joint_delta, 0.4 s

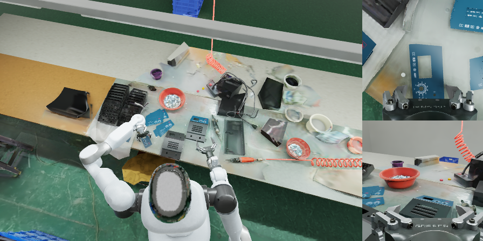R joints -105 72 31 128 12 -14 -1, 422 -215 154, 95 16 -27, 17 -98 2, 102. L joints 4 -45 53 -80 -156 29 -74, 500 228 10, 0 1 -100, 35 -94 -1, 74. Camera -82 -32 1408, 47 -2 -88, -6 -100 -1

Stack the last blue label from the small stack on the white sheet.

L500498501501500498501498
